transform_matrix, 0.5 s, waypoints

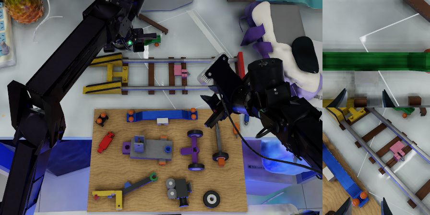R 323 -129 127, 50 55 -67, 74 -67 1, 26. L 510 66 42, 35 -5 -93, 0 -100 5, 33. Camera -5 -2 855, 37 -2 -93, -4 -100 1
right matrix: 0.443 0.745 0.500 0.323 0.501 -0.667 0.551 -0.129 0.743 0.007 -0.669 0.127; gripper: 0.026
left matrix: 0.936 -0.003 0.352 0.510 0.015 -0.999 -0.049 0.066 0.351 0.051 -0.935 0.042; gripper: 0.033

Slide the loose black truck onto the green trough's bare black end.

right matrix: 0.442 0.745 0.500 0.323 0.502 -0.667 0.550 -0.129 0.744 0.008 -0.669 0.127
left matrix: 0.938 -0.003 0.347 0.518 0.015 -0.999 -0.048 0.064 0.347 0.050 -0.937 0.017; gripper: 0.034
